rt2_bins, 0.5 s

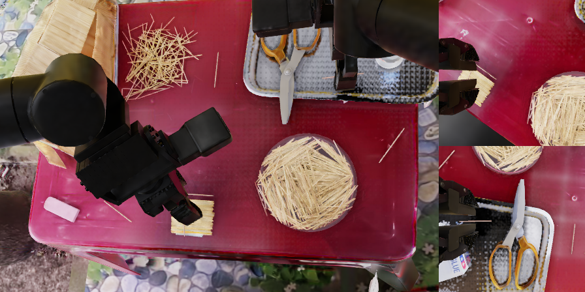R 512 -133 37, -1 16 -99, 100 10 0, 15. L 303 101 30, 0 0 -100, -84 -55 0, 15. Camera 151 -197 875, 26 27 -93, 8 -96 -26

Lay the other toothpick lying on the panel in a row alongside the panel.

0 128 128 128 128 128 128 211 123 131 128 128 127 202 210
